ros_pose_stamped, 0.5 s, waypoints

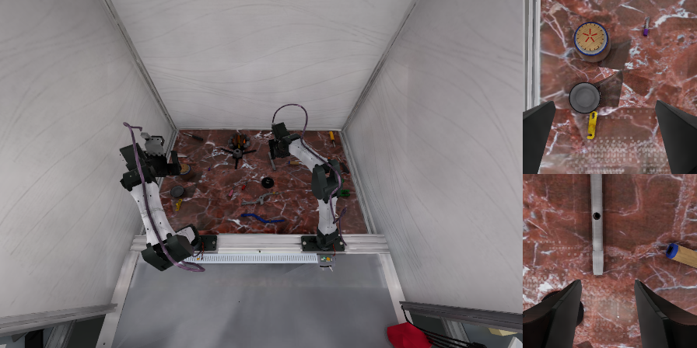R 449 -100 110, 50 13 -86, 24 -97 0, 48. L 265 395 275, 78 0 -62, 0 -100 1, 89. Camera -178 4 964, 51 -1 -86, 0 -100 1
right_pose: {position: {x: 0.4486, y: -0.0999, z: 0.1098}, orientation: {x: -0.956, y: -0.116, z: -0.267, w: 0.033}}
right_gripper: {position: 0.0483}
left_pose: {position: {x: 0.2652, y: 0.3945, z: 0.2751}, orientation: {x: 0.901, y: 0.003, z: 0.433, w: 0.001}}
left_gripper: {position: 0.0888}

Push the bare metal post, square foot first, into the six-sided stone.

right_pose: {position: {x: 0.4587, y: -0.0829, z: 0.0818}, orientation: {x: -0.961, y: -0.118, z: -0.248, w: 0.028}}
right_gripper: {position: 0.0477}
left_pose: {position: {x: 0.2652, y: 0.3946, z: 0.2749}, orientation: {x: 0.901, y: 0.003, z: 0.434, w: 0.001}}
